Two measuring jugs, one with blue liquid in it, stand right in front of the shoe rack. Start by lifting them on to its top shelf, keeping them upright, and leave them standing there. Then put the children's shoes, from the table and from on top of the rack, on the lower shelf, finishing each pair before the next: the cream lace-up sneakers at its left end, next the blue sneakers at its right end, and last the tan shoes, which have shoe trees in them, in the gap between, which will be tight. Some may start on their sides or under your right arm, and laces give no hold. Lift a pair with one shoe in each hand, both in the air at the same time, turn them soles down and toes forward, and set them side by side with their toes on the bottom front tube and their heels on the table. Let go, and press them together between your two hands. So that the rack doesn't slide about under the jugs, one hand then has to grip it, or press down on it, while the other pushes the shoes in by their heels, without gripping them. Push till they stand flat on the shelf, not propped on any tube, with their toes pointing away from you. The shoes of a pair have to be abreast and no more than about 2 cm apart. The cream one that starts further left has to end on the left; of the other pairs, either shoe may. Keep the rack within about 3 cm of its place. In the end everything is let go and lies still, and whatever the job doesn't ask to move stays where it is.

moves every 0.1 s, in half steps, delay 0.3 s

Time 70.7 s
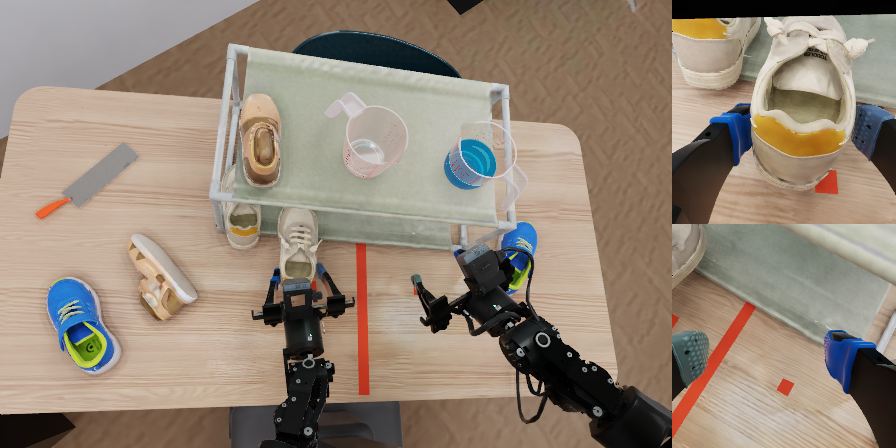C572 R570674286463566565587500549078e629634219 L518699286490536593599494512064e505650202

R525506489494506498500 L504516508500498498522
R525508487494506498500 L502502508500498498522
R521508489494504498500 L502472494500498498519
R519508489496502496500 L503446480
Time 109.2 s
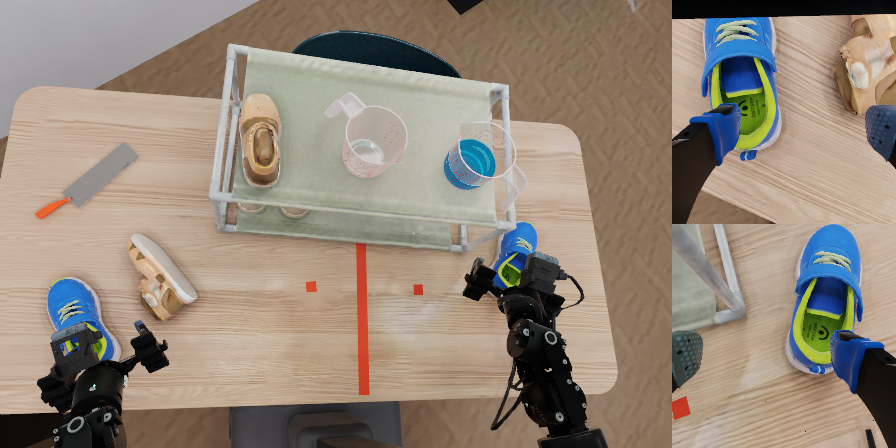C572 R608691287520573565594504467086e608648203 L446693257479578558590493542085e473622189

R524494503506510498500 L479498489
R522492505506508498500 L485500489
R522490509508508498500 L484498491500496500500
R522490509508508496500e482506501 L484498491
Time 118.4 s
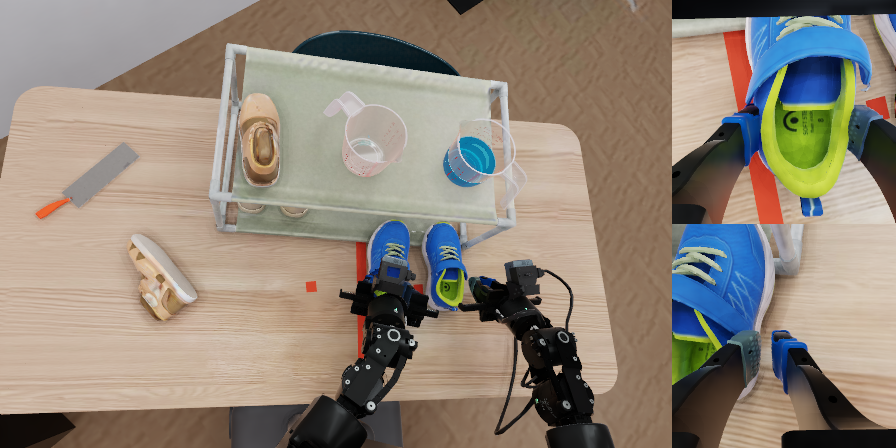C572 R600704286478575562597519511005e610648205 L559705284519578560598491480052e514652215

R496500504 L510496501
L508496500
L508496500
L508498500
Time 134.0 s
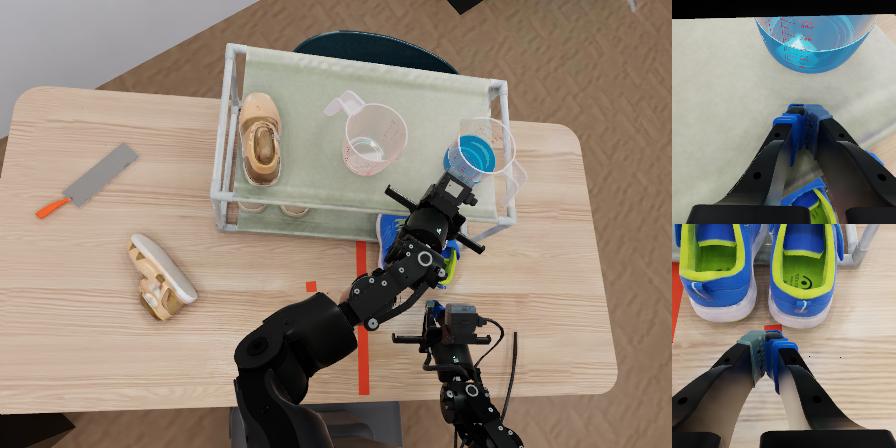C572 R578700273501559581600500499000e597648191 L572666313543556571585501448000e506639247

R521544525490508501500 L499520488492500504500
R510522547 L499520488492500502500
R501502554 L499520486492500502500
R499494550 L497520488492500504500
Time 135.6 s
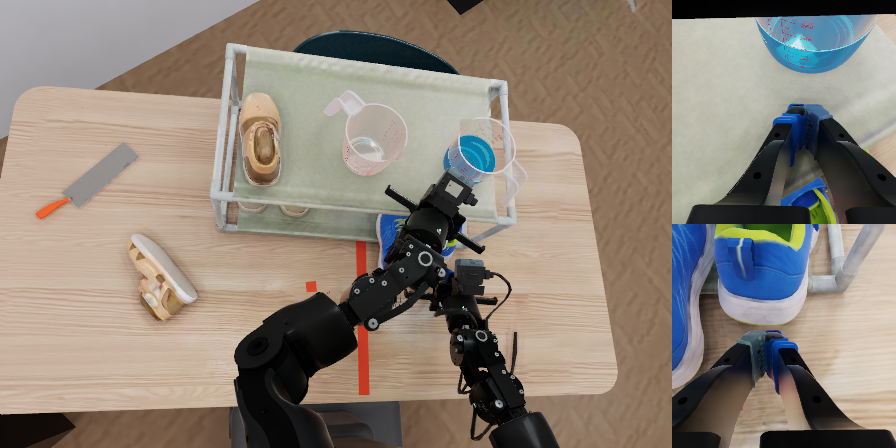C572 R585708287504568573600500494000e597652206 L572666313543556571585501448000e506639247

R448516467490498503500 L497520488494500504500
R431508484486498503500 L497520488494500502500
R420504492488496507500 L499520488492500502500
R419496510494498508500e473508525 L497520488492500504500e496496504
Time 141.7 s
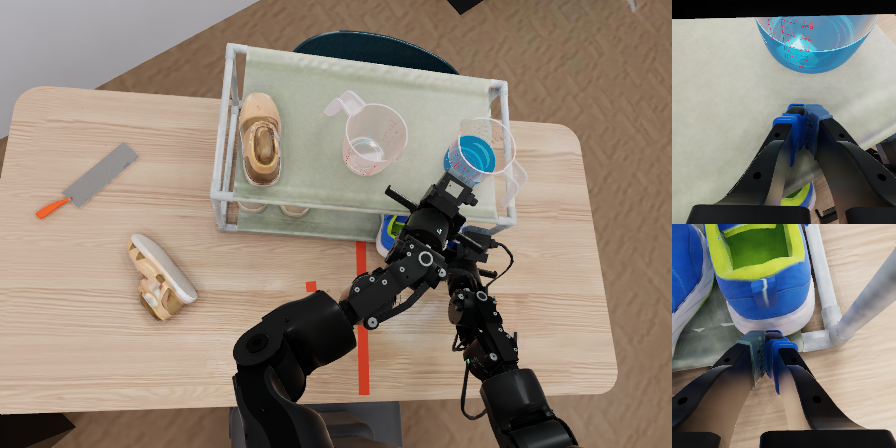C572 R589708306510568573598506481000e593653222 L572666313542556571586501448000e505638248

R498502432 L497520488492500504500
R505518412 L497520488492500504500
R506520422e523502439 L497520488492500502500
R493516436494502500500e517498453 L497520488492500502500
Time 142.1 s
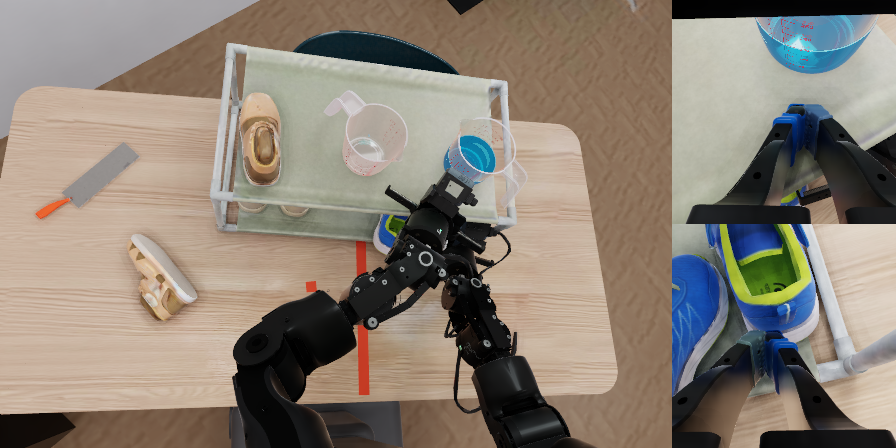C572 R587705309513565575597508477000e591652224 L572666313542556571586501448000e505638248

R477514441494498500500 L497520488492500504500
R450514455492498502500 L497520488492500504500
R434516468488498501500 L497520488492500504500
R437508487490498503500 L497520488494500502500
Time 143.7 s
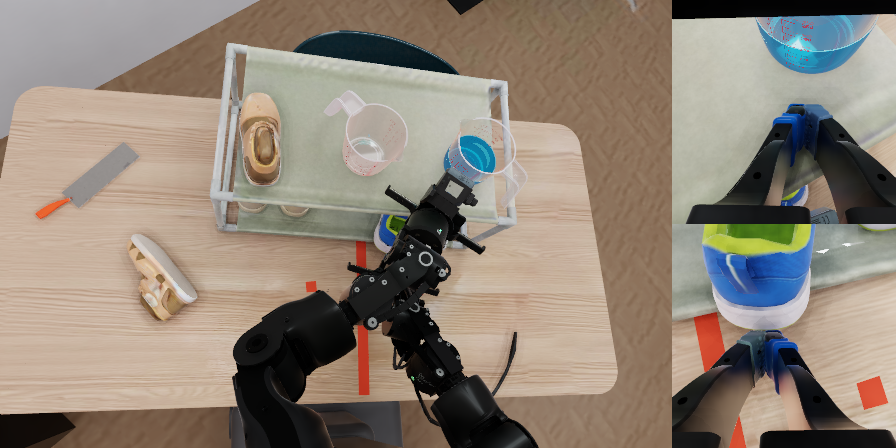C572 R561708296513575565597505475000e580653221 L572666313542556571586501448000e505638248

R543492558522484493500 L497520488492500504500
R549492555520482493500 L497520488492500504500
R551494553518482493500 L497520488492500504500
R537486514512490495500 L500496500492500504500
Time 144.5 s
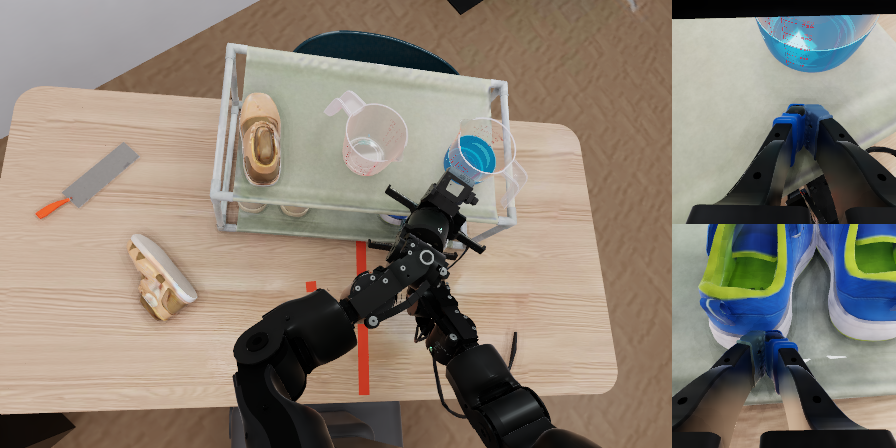C572 R570705312504556583599507491000e584651230 L572666313541559569585501448000e504637248

R521496473 L450454501502490496513
R529498480498500498507 L444456493500488494513
R535496482498500498507 L434452493500486494508e455502474
R527498485498500496505 L454464498502490496500e475506477
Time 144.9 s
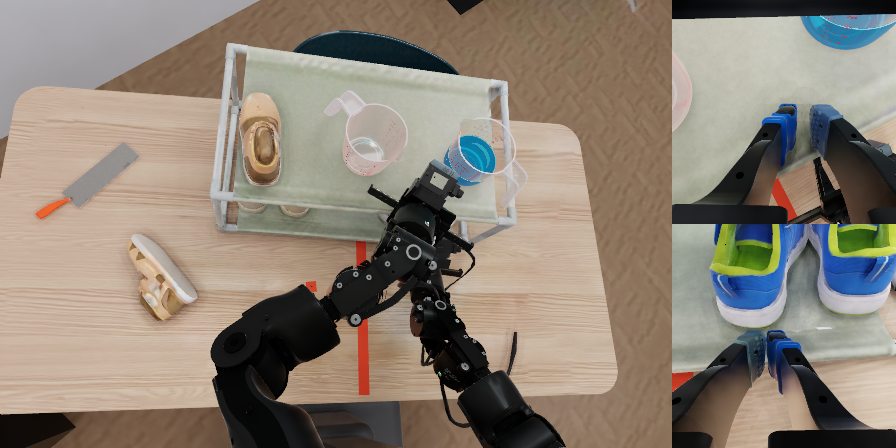C572 R570703304504556583599507491003e590653221 L563664311537567565588498452014e499635248

R535498490498502496516 L456464502504490496515
R545496490498500498516 L448460497502490496515
R557494491498500498509 L432452500502486496509
R542498494 L452462505504490496500
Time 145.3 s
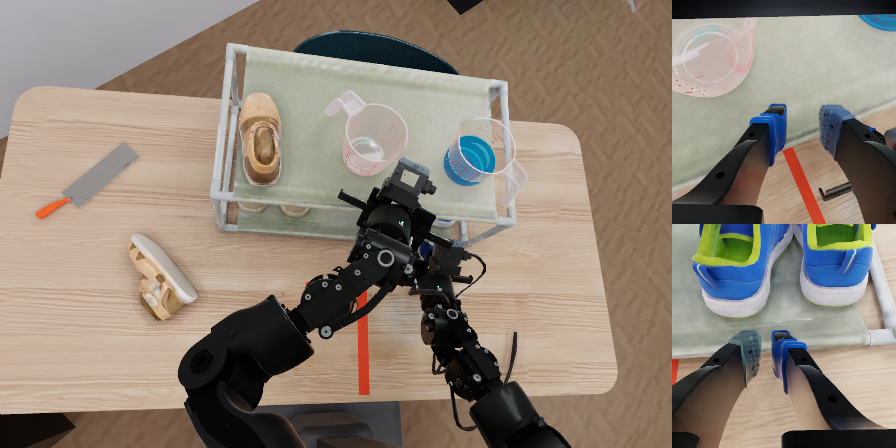C572 R574702301504556582599506491013e594653217 L551660308532570564591495460027e491635244

R538496494498502496516 L453458512504490496516e485498487
R540494492498500498516 L447452515502488496516e487498489
R551492491498500496509 L437444521504484496509
R540498492 L457456516506490498500
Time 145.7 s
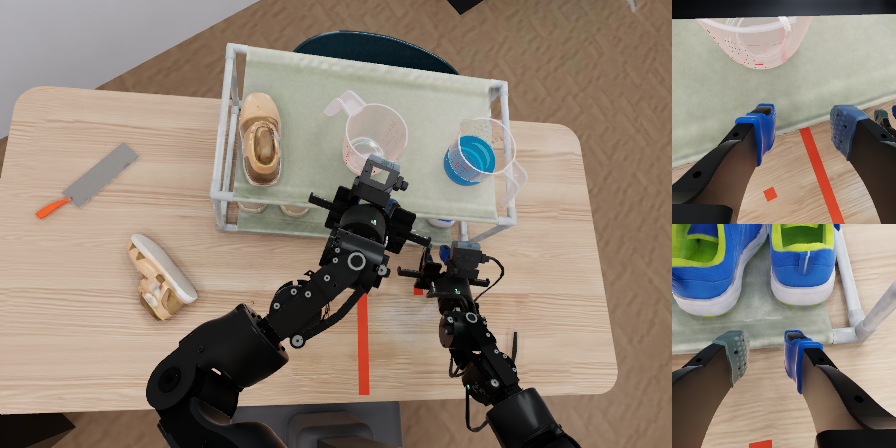C572 R582701300504557582599505491028e599652215 L540656306527573562594494466042e485633241

R536496492498500496516 L461452524508490498515
R536494492498500498516 L454442532508490498515
R547490490498502498509 L440432541510486499509
R534494492 L458446534510490499500
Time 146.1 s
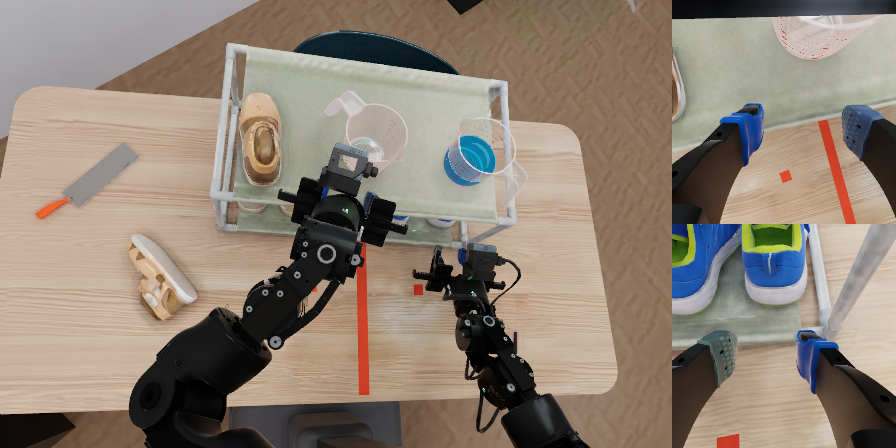C572 R589700298505559581600504491047e603651213 L529652307522577560596492475060e481631239

R535492490498500496516 L456454532508490498512
R537492488498498498516 L448458533504488498511
R543488486498500496509 L434456541506482500506
R535492490 L454458534508488498500
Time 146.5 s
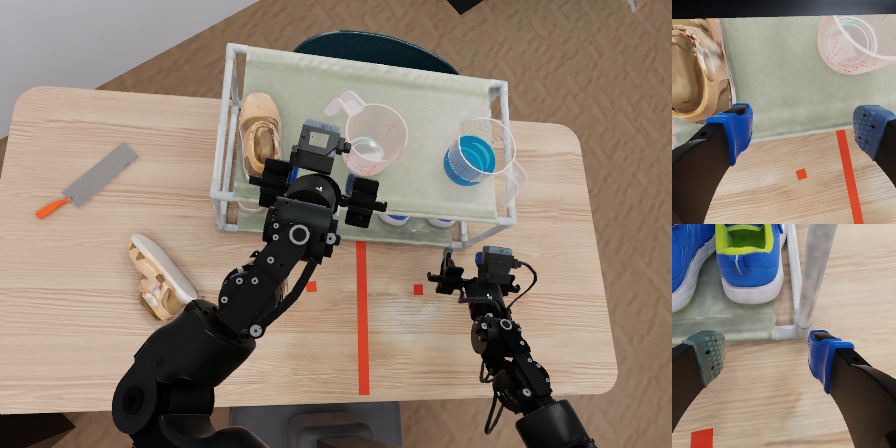C572 R594699297506559580599504490059e607650211 L520647311518578560598492481071e479628240

R533494490496500496509 L467470526508492496505
R532494492496500498509 L469480524506492496505
R534492492498500496505 L469484524506490498500
R528492493 L475482523508492498500
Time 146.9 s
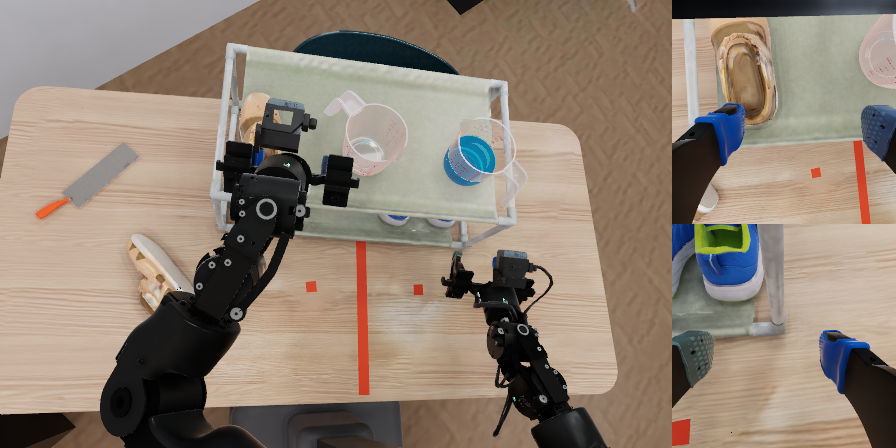C572 R600697295506560579600502491073e611648208 L510644314512580558599492490080e477625241

R522496493 L483480521508494498500
R518496495 L485480519508496498500
R516496497498502498500 L489478517510498499500
R516494499 L489478517510496497500
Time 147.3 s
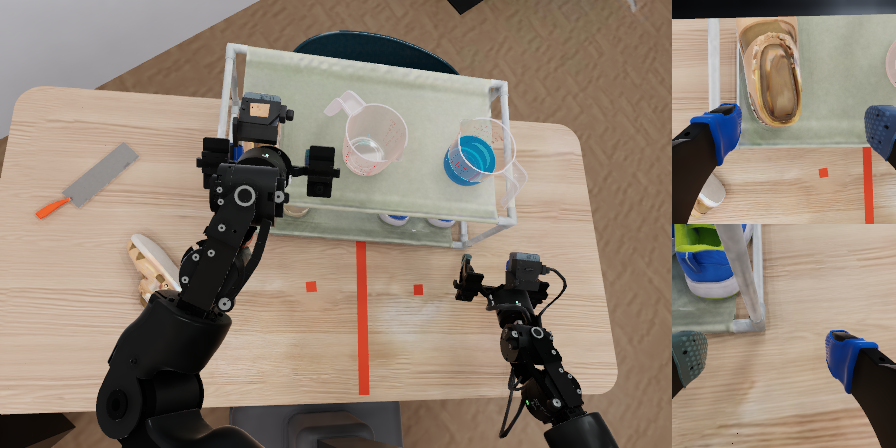C572 R605696293507561579600501491080e614646207 L503646316509582556600491497084e477624241

R516494499 L489480517508496498500
R518496497 L489480517508496498500
R512498497 L495478518510498499500
R506498498 L501476516512500499500
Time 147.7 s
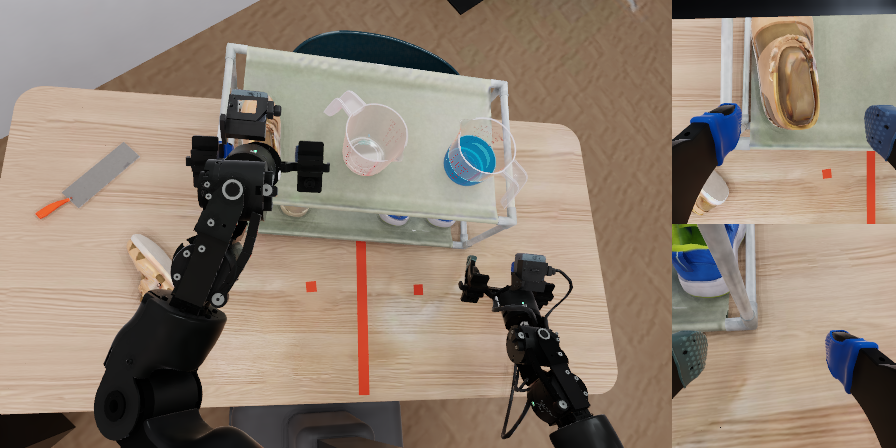C572 R607696293507562578600501490080e615645206 L500647317509583555600491499084e476624241

L505476514510500499500e494488504
R504498502 L505476514510500499500e496488504
R504498502 L501476514512500501500
R504498502 L503476514512500501500
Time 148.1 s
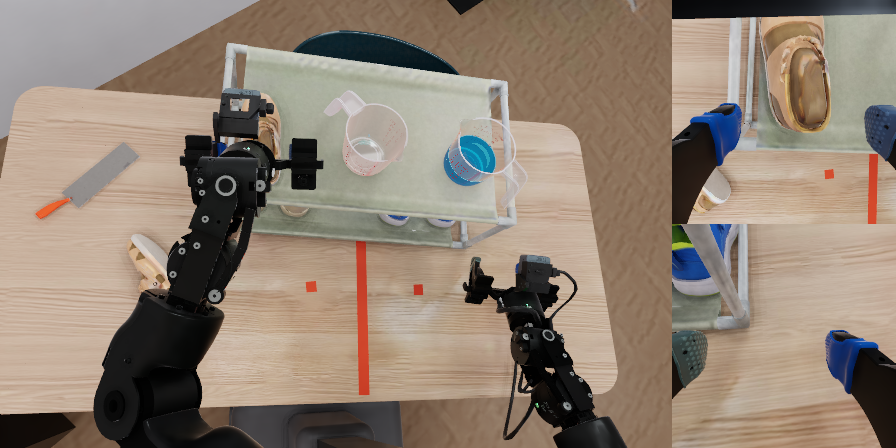C572 R608695292508562578599500490080e615645206 L499647317508583555599490500084e476623241

L503484510508500500500
L504490506
L504494504
L502496502
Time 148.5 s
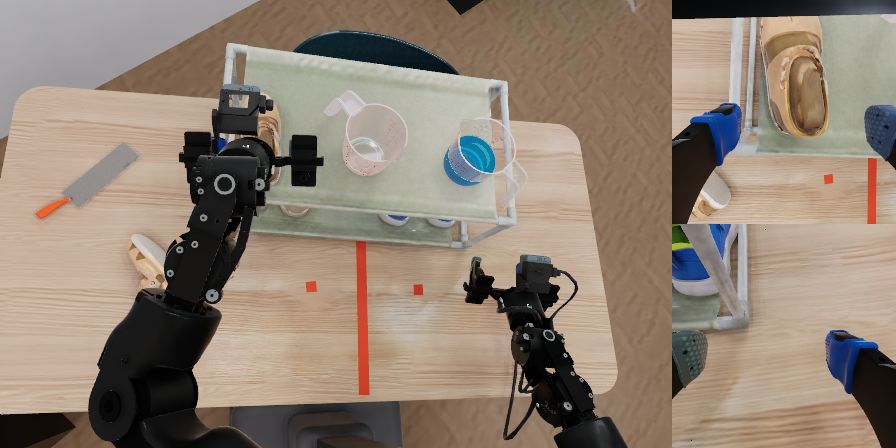C572 R609695292508562578599500490080e616645206 L499645318508582557600490500084e476622241

hold
hold
hold
hold
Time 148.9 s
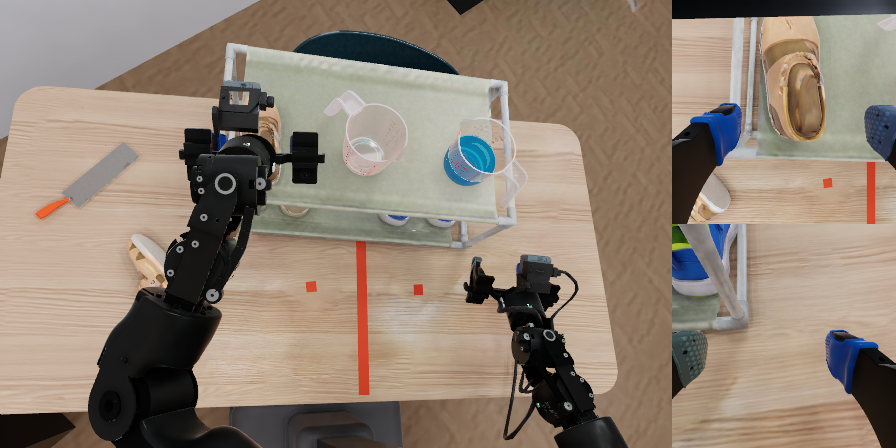C572 R609695292508562578599500490080e616645206 L499644319508580559600490500084e476622241

R476512509498498502486 L493496490500502500493
R451522517498498506486 L487492481498504502493
R429526524498496508472 L495510472498504504471
R422526528497498510479 L512530465498504506475
R431520526497498510488 L522542463496506506486
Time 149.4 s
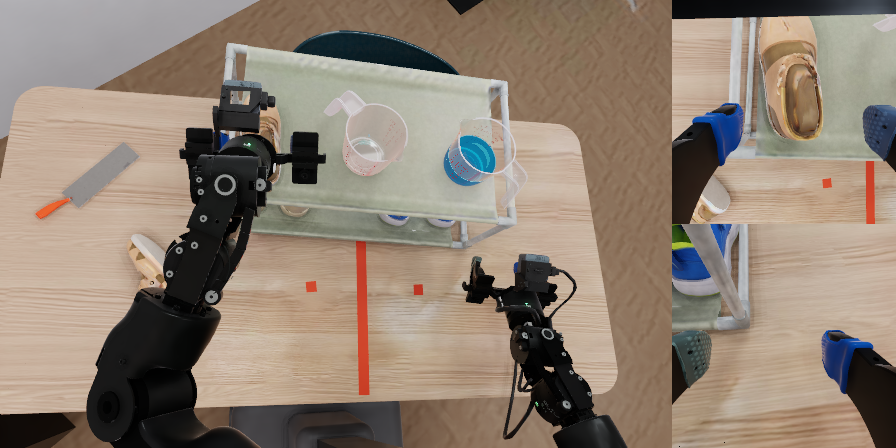C572 R607697293507563578600500491071e615645207 L499643319509580559600490499080e475622240

R431518526500498508481 L520538465496506506474
R427516526500498506482 L516536465496504506476
R425516524498498508490 L516532467496504506486
R421512526498498506484 L517538477498506506478
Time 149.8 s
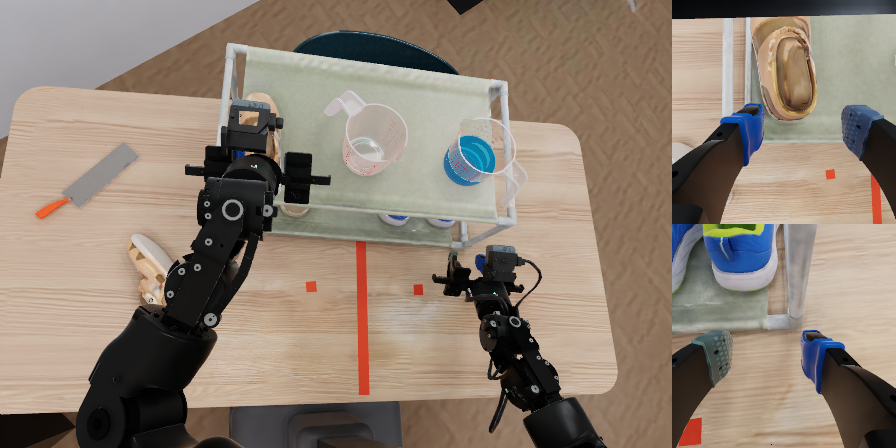C572 R595702297503565576600505492043e608649212 L501646313509580559600493495048e473623237

R421510526498498504485 L521544487498506504479
R419506524498496506491 L523548489498506504489
R419502522496496502492 L536550500500506504493
R419500522494498498493 L548552509502506504494
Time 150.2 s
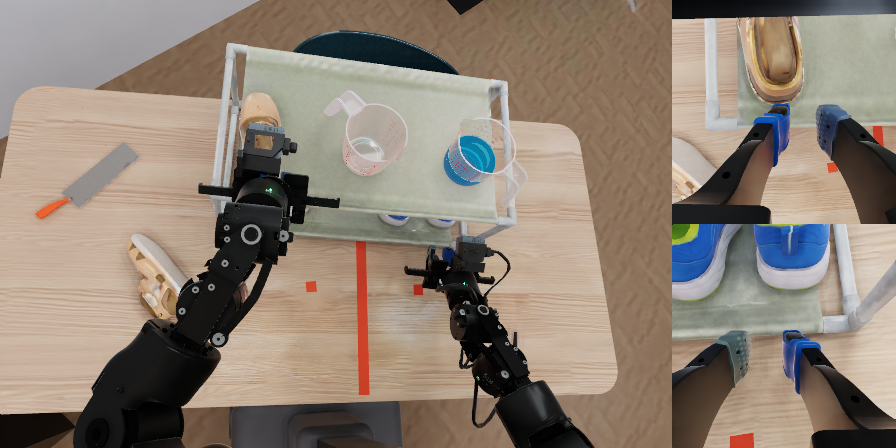C572 R583706300501567574599507493019e600652218 L504651309507580559600496493014e473625234

R419498520 L554550511500508502500
R441494517498496502500 L536534506498506500500
R453492512496496498496 L516528503
R459490510496498496500 L506528504e516520497
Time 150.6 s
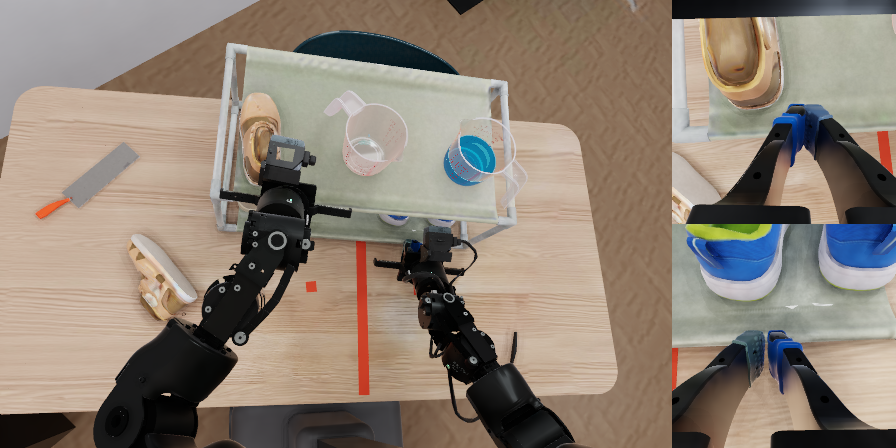C572 R569708303500570572600506494004e592653224 L511659310507579561599500489000e476628235

R455490510496498496500 L506532500e516522495
R461492510 L506530498
R468492508498498498500 L502524500
R474492507 L502518500
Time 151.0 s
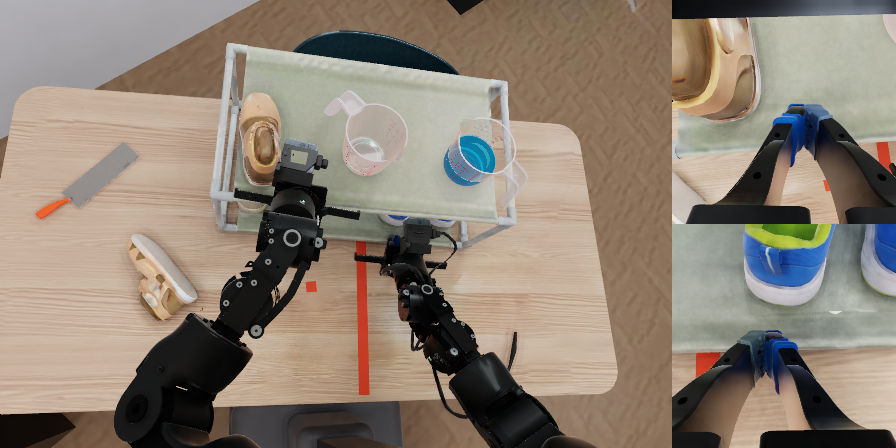C572 R562707305501572569600504495000e586652228 L514664312507579561599501487000e479631236

R476492507498498498500 L502518500500502500500
R478494507 L502518500
R476494507500498498500 L500520498
R478494505 L502518496
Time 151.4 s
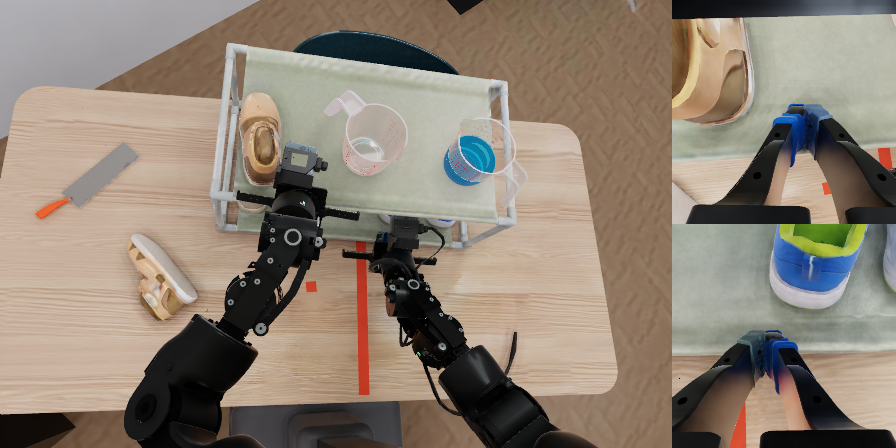C572 R557707305502573568600502495000e583651230 L515667312508579561599500487000e481633236

R484494503 L500516494
R490494503 L500516492
R494496504 L500516492
R494496504 L500516492
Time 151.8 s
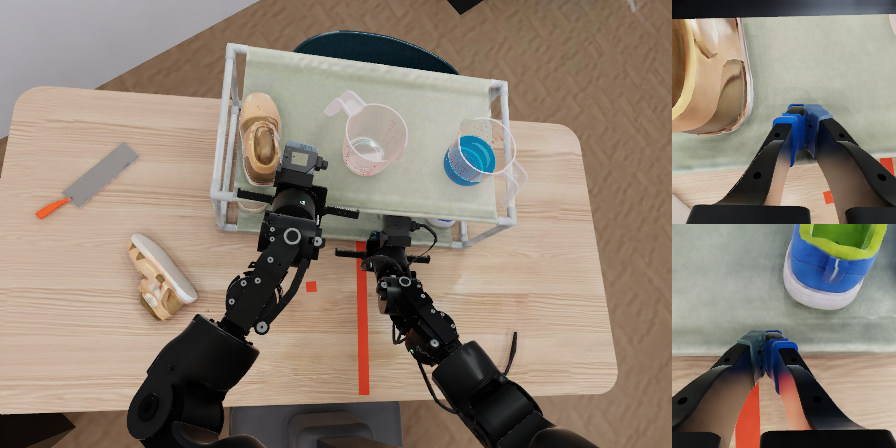C572 R554707306503574567600500496000e581651231 L515667314508577563599500487000e482634236

R494496504 L501516490494500502500
R494496504 L499514490494500502500
R496496502 L499514490494500502500
L499514490
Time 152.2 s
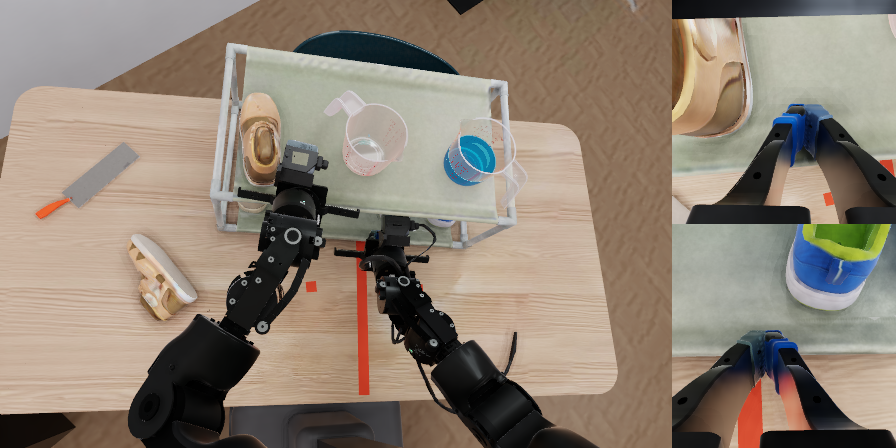C572 R554706306503574567600500496000e581651232 L515667314508577563599500487000e482634236

L498514492
L498514492
L499514490
L498514492
L499514490
R503502526 L499516490
R505502554 L498518492
R506496576 L499522490
R504488584504502500500 L499524490494500500500
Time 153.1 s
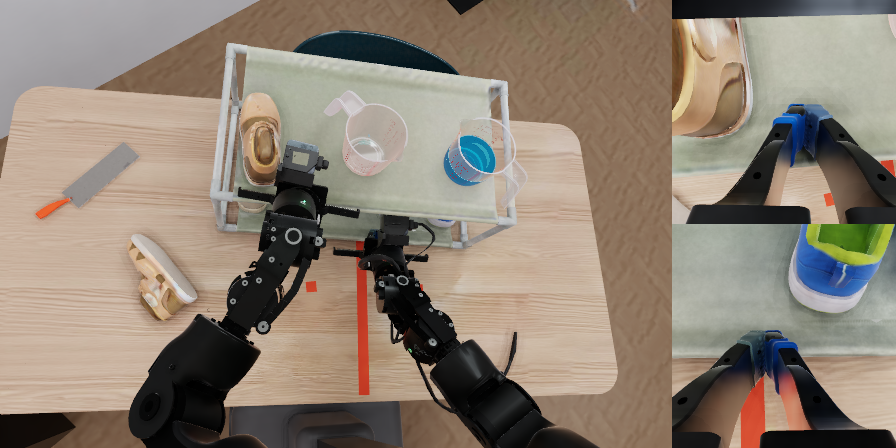C572 R553707307503574567600500497000e579649235 L515667314508577564599501486000e482634236

R509486555 L499524488492500500500
R524480535506498494500 L499524486492498502500
R527490513 L497524486490498501500
R534500502 L499524484490500501500
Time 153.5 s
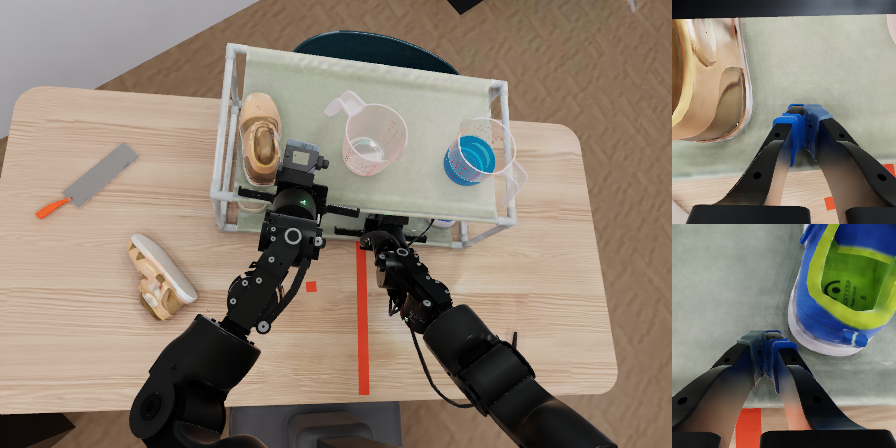C572 R555708317502575566600501495000e576643244 L515667315509576565599501486000e482634236

R538508494 L499524484490500501500
R538508494 L497524484490500501500
R522508491 L497524484490500501500
R507510488 L497524484490498501500
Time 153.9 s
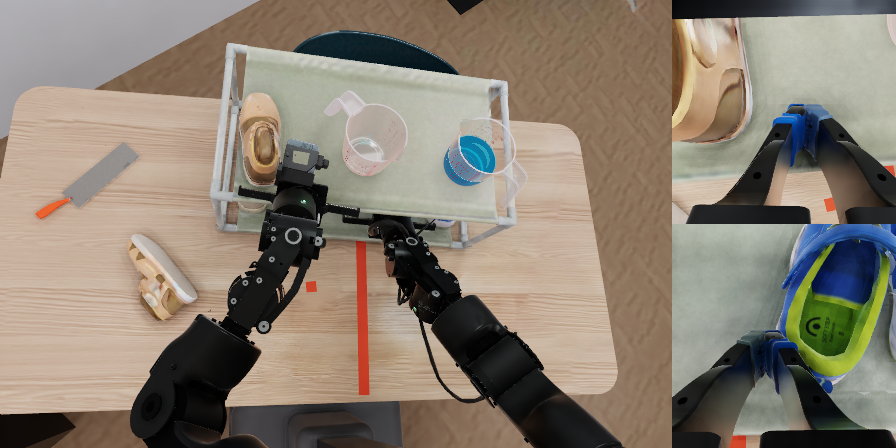C572 R558705321501573569600501497000e578643246 L515667315508575565599501486000e482634236

R498506460 L498502492490498501500
R497504434 L500482500490500501500
R501510440 L500480502494500502500
R511520435494498500514e542520456 L502470506502500498514
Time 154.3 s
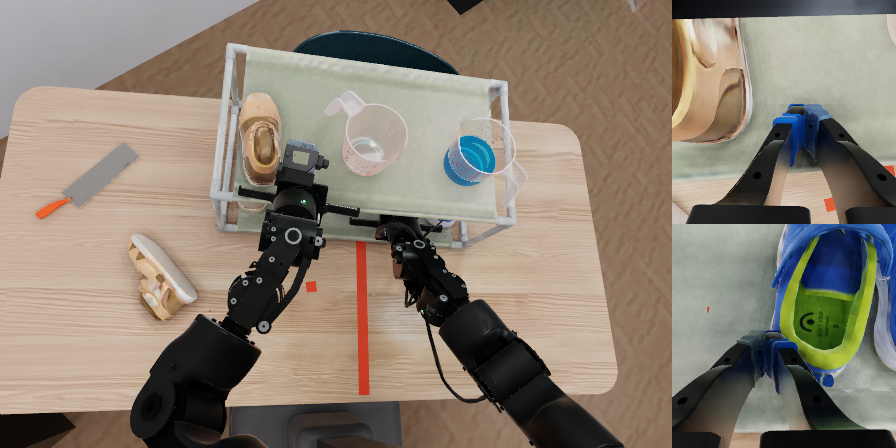C572 R560705319503573569600500496000e581645244 L515667315508576565599501487000e482634236

R510514428496498502510e545518450 L504460504504500498508
R508512416496498502507 L504454502504500498505
R511516437 L499458510508500498500
R515518441492496504520 L498446496508500496514
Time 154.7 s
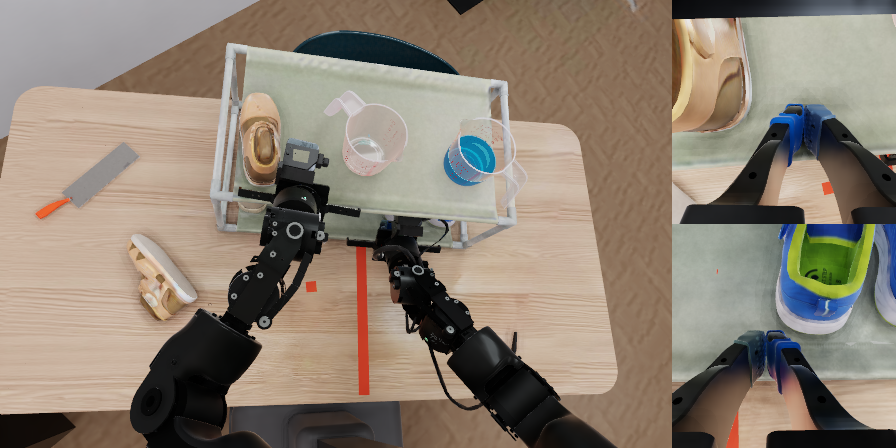C572 R559705309501572569600501497007e587649235 L515667313508581558599500487007e482633237

R521514439492494508520 L497428480506498494515
R543496444490494505529e549502443 L495426482506498494523e484492491
R560478455490494501519e557494447 L493438488506496494515e490494493
R563466473494496500510 L492450492506496496509
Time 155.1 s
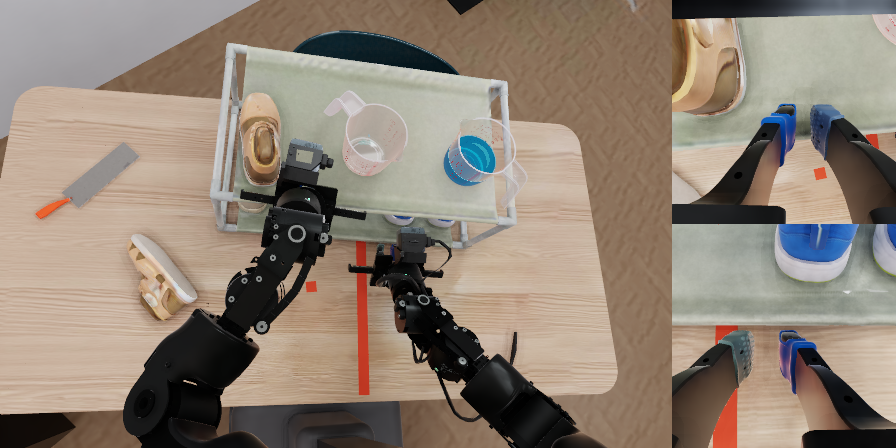C572 R559706298498574567600504498024e594652227 L516662310510582556599497487016e481632237

R563462481494494498513 L490458497506498498515
R565456489496494496513 L484460505506496498514
R568448494498496494508e549480475 L481458509506494496508
R550466495498496496500e527488475 L487462511508496498500
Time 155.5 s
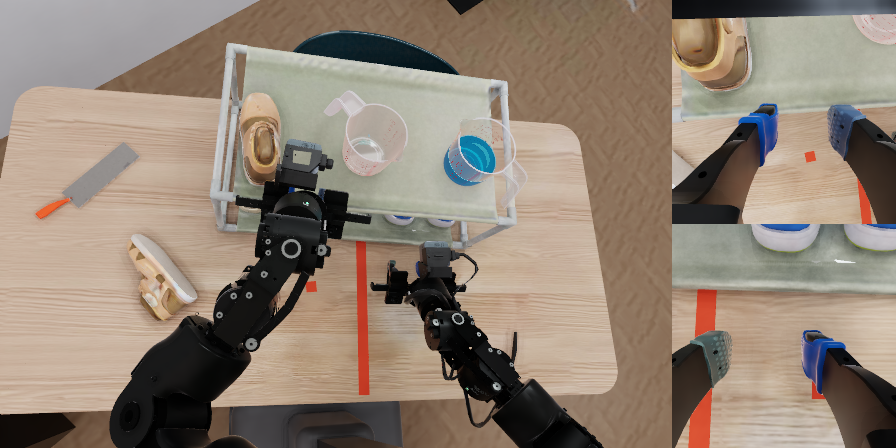C572 R567701290493578562600507502050e604651219 L516653305511583555599494488038e478630236

R548468493498498498510 L483464517508496498514
R555464489494496498510 L479466523508496498514
R568450496498496494505 L470464528508494498508
R552464499500496494500 L479470523508496500500
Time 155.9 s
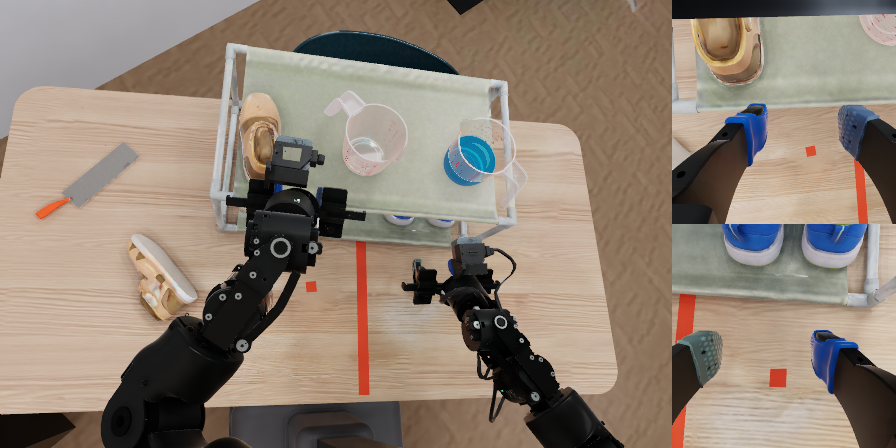C572 R577692290492579561600506505062e612647215 L513650305511583554599492491052e477629236

R554474493498498494508 L477470527506494500515
R565476487494498494508e533474480 L472470535506494500515e491476516
R577472488494500492505e535468478 L468468540508492498509e491474518
R557480489496500496500 L472470533508494500500
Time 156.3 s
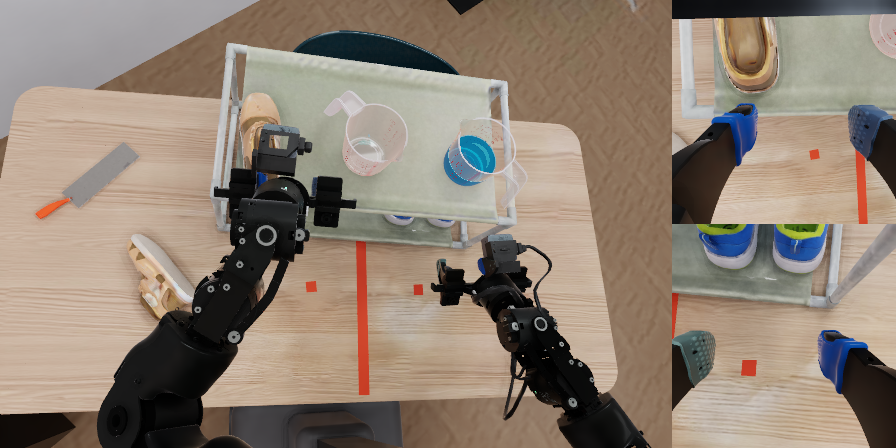C572 R587685288491580559600505508072e621642213 L509648308510584554599492494069e476627237

R547494486496500496500 L480474531506494500508
R543502486496502496500 L488478531506496500508
R543504486496504496500 L490478532508496498505
R535504488 L497478526508498498500
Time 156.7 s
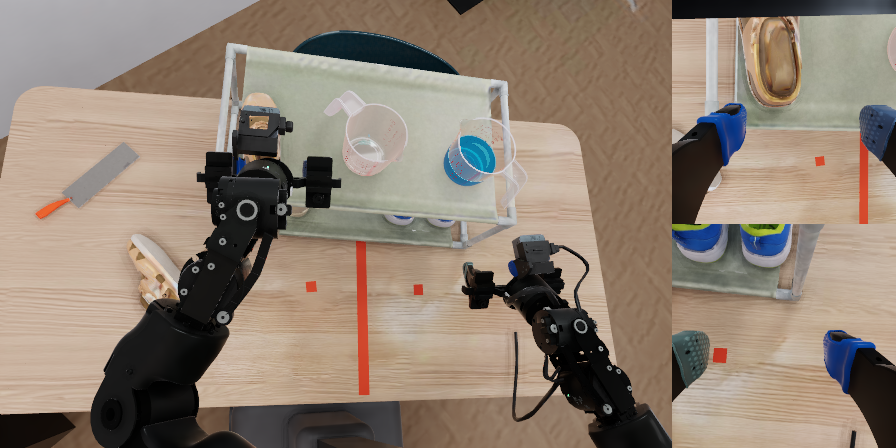C572 R597681287493582557600503508077e625638210 L504646312509584554600491499079e476624239

R529504489496500496500 L497478524506498498500
R524504491 L499478522508498500500e497482512
R522502493 L499478520508498500500e495482510
R520502493498502498500 L495478518506498500500
